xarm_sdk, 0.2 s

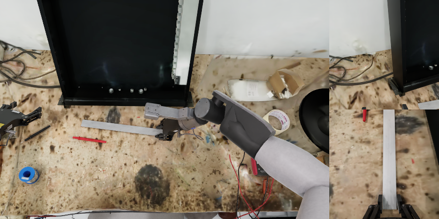R 439 -78 17, 7 49 -87, 99 -13 0, 26. L 464 330 152, 77 -21 -60, -26 -97 0, 70. Camera 137 -17 860, 42 -9 -90, -3 -100 9
right.set_servo_cartesian([439.3, -78.5, 17.1, -179.9, -29.7, 82.3])
right.set_gripper_position(315)
left.set_servo_cartesian([463.7, 330.0, 151.6, -180.0, -52.9, -15.1])
left.set_gripper_position(850)

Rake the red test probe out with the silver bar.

right.set_servo_cartesian([439.4, -78.4, 17.3, -180.0, -29.7, 82.3])
right.set_gripper_position(488)
